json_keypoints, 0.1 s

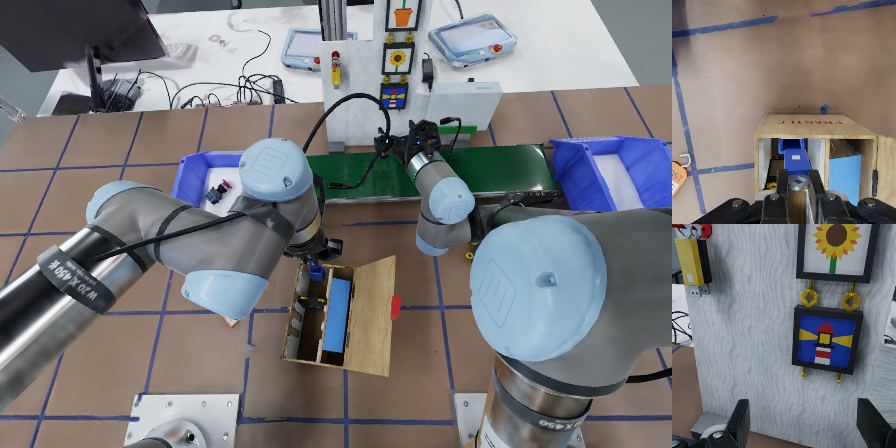R 727 -144 196, 91 22 -35, 24 -97 1, 76. L 378 57 227, 0 0 -100, -13 -99 0, 18. Camera 183 -26 814, 41 5 -91, -1 -100 -6
{"right": {"points": [617.6, -171.0, 238.6, 715.0, -97.7, 195.7, 738.2, -190.8, 196.8]}, "left": {"points": [377.7, 56.9, 346.7, 375.0, 38.1, 226.7, 380.0, 75.8, 226.7]}}

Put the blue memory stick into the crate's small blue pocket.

{"right": {"points": [665.1, -142.4, 219.4, 780.9, -93.4, 181.0, 776.3, -200.9, 180.7]}, "left": {"points": [375.2, 58.7, 329.4, 373.4, 45.6, 209.5, 377.2, 71.6, 209.4]}}
